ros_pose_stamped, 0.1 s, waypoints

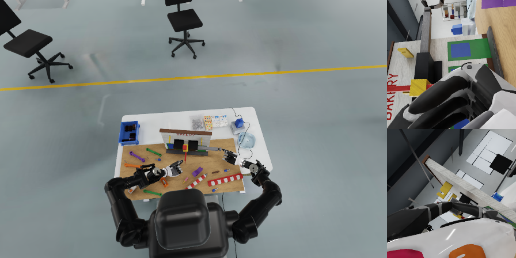R 468 -228 196, 44 81 38, 58 7 -81, 0, tips -23 132 185, -25 157 191, -32 130 140, -50 131 137, -69 135 136. L 414 43 122, 65 -76 4, 11 3 -99, 14, tips 24 129 188, 25 165 193, 33 132 138, 50 134 137, 68 137 134. Camera 8 -25 1314, 49 -1 -87, -2 -100 0
right_pose: {position: {x: 0.4676, y: -0.2280, z: 0.1957}, orientation: {x: -0.556, y: 0.001, z: -0.396, w: 0.731}}
right_gripper: {position: 0.0000}
right_thumb: {thumb_x: -0.0232, thumb_y: 0.1320, thumb_z: 0.1847}
right_index: {index_x: -0.0246, index_y: 0.1574, index_z: 0.1907}
right_middle: {middle_x: -0.0325, middle_y: 0.1298, middle_z: 0.1400}
right_ring: {ring_x: -0.0500, ring_y: 0.1308, ring_z: 0.1374}
right_little: {little_x: -0.0693, little_y: 0.1354, little_z: 0.1360}
left_pose: {position: {x: 0.4141, y: 0.0426, z: 0.1219}, orientation: {x: -0.208, y: 0.659, z: -0.663, w: 0.286}}
left_gripper: {position: 0.0136}
left_thumb: {thumb_x: 0.0243, thumb_y: 0.1288, thumb_z: 0.1880}
left_index: {index_x: 0.0254, index_y: 0.1652, index_z: 0.1928}
left_middle: {middle_x: 0.0328, middle_y: 0.1321, middle_z: 0.1385}
left_ring: {ring_x: 0.0498, ring_y: 0.1340, ring_z: 0.1369}
left_little: {little_x: 0.0683, little_y: 0.1367, little_z: 0.1345}

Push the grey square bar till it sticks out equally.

right_pose: {position: {x: 0.4679, y: -0.2231, z: 0.1957}, orientation: {x: -0.555, y: 0.000, z: -0.395, w: 0.732}}
left_pose: {position: {x: 0.4150, y: 0.0420, z: 0.1226}, orientation: {x: -0.205, y: 0.659, z: -0.664, w: 0.289}}
left_gripper: {position: 0.0196}
left_thumb: {thumb_x: 0.0242, thumb_y: 0.1290, thumb_z: 0.1879}
left_index: {index_x: 0.0254, index_y: 0.1650, index_z: 0.1927}
